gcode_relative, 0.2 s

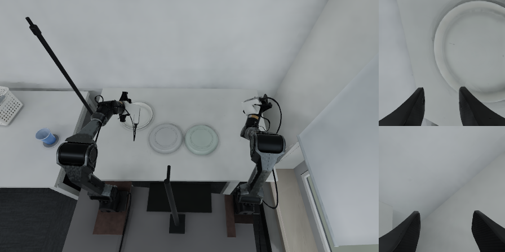R 455 -400 200, 92 -39 1, -28 -63 73, 49. L 427 264 153, 64 -5 -77, -76 10 -64, 32. Camera -190 -47 964, 53 0 -85, 2 -100 1

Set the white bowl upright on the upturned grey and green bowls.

T1 G91 G1 X0.0 Y0.0 Z0.0 A0.0 B0.0 C0.0 S49.5
T2 G91 G1 X-13.9 Y1.5 Z-21.7 A0.0 B4.0 C0.5 S30.9
